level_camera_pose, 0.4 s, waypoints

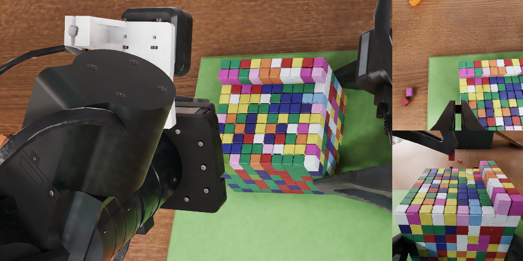R -151 670 336, -98 14 17, 17 0 99, 81. L -239 608 338, 16 69 71, 97 1 -22, 6. Camera 698, -33 83 44, 93 37 0
R462667334402514517517500599081 L440652335516569571597501478006

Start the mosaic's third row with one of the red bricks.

R462667334402514517517500599078 L443650337513566574598501482003
